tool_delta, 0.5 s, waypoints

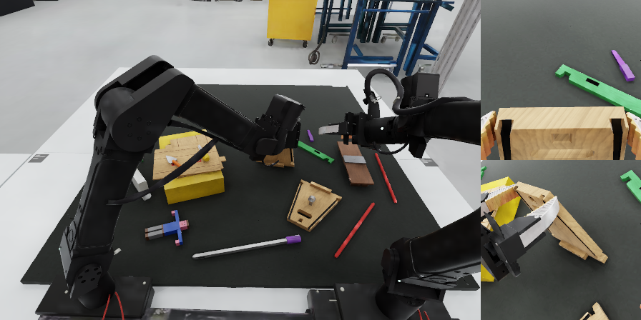R 233 366 529, -60 50 63, 80 44 41, 90. L 109 416 629, 21 39 90, 97 -1 -22, 72. Camera 563, 0 65 76, 100 0 0

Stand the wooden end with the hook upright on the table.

R500500500500500500500 L494500503500500500459
